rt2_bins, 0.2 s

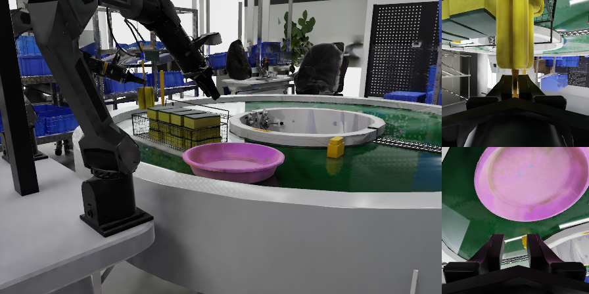R 285 -265 223, 55 -16 -82, 33 94 4, 27. L 417 271 208, 83 -46 -33, 47 88 -4, 7. Camera -315 -960 327, 65 72 -25, 74 -67 0

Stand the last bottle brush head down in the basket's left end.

0 128 128 128 128 128 128 175 126 125 89 132 127 123 255
